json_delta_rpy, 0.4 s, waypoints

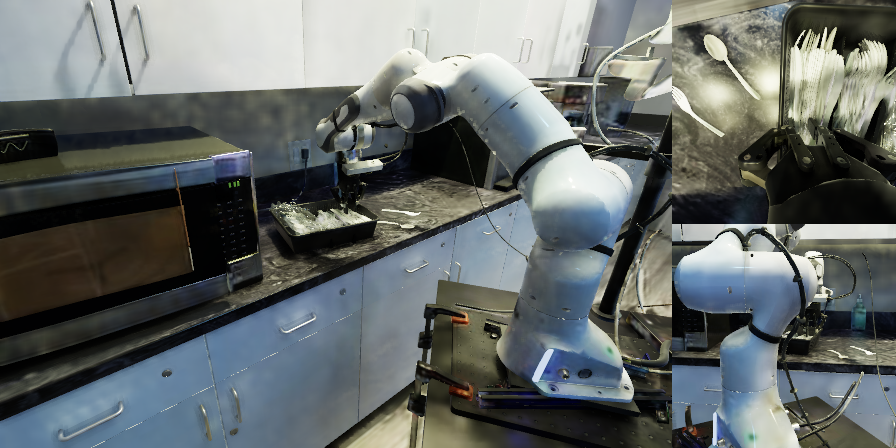R 514 -495 55, -7 6 -100, 71 70 -1, 31. Camera 230 618 511, 26 -87 -41, -96 -29 0

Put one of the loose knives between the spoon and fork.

{"arm": {"position": {"x": 3.3, "y": -3.0, "z": -3.2}, "rotation": {"roll": -0.7, "pitch": -1.2, "yaw": 0.1}}}
